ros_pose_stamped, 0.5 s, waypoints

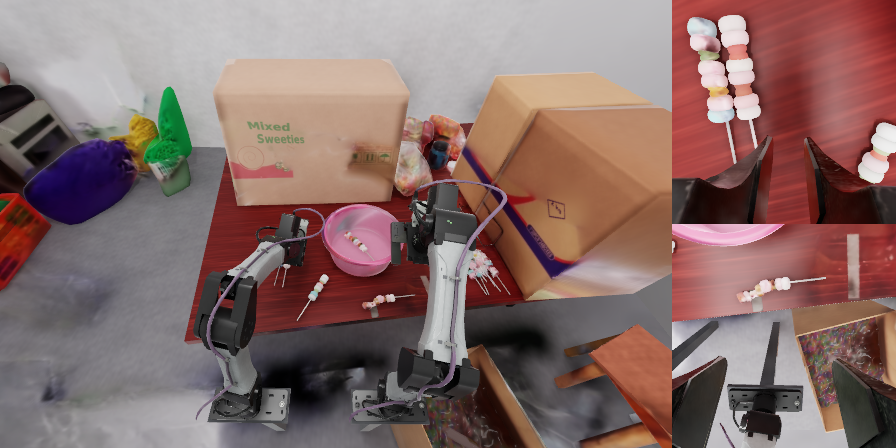R 282 -235 303, 47 1 -88, 0 -100 -2, 87. L 423 104 80, 55 -10 -83, -20 -98 -2, 26. Camera -104 -23 889, 65 -1 -76, 1 -100 2
right_pose: {position: {x: 0.2818, y: -0.2347, z: 0.3029}, orientation: {x: -0.971, y: 0.002, z: -0.241, w: 0.008}}
right_gripper: {position: 0.0870}
left_pose: {position: {x: 0.4225, y: 0.1040, z: 0.0801}, orientation: {x: 0.951, y: -0.098, z: 0.292, w: 0.020}}
left_gripper: {position: 0.0255}

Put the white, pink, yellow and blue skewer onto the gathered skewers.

right_pose: {position: {x: 0.2816, y: -0.2347, z: 0.3029}, orientation: {x: -0.971, y: 0.002, z: -0.241, w: 0.008}}
left_pose: {position: {x: 0.3584, y: 0.0352, z: 0.0855}, orientation: {x: 0.929, y: -0.210, z: 0.297, w: 0.067}}
left_gripper: {position: 0.0242}
